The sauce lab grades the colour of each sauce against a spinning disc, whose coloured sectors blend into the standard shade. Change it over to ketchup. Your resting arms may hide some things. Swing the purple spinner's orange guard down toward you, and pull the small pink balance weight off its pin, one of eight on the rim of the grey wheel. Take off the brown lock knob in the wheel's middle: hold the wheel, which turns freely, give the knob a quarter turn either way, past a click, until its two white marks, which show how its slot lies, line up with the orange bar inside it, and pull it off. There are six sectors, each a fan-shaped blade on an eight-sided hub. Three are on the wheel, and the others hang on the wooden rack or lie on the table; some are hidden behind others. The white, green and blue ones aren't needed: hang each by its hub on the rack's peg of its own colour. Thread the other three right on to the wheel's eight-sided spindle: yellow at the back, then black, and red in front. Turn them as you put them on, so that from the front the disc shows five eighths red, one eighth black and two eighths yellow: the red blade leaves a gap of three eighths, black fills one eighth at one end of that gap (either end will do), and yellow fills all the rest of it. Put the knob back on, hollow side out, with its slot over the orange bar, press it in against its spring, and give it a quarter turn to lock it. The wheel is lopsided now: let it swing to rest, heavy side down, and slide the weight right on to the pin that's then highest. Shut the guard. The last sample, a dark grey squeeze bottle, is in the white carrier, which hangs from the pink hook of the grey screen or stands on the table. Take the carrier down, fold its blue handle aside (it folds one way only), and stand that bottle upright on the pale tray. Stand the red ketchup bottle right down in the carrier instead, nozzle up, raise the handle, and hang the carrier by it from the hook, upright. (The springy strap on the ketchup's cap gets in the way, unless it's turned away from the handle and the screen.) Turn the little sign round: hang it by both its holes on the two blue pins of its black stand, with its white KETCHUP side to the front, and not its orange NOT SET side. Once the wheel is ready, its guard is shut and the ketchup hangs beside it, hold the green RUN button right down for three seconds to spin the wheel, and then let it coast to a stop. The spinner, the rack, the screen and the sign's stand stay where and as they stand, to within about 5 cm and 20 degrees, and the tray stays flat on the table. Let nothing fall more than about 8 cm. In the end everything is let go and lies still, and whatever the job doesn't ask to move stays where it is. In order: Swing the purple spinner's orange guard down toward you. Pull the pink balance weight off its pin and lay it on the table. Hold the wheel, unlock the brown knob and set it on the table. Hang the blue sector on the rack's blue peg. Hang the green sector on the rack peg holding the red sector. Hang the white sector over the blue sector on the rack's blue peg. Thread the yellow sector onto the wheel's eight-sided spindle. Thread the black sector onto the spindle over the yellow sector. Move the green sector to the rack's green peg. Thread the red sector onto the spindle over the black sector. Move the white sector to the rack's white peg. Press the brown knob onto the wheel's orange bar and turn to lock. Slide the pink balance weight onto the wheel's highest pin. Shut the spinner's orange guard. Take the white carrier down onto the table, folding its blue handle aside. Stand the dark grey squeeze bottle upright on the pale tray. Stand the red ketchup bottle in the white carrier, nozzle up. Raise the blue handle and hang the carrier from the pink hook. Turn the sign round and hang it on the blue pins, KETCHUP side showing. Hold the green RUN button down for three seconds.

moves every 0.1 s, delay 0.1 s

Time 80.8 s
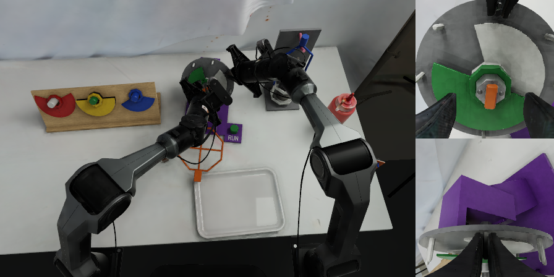C566 R518674385446570547545571446005 L493677373509550586561566456058

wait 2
L500502506
L501505510
L501507512
L500508512
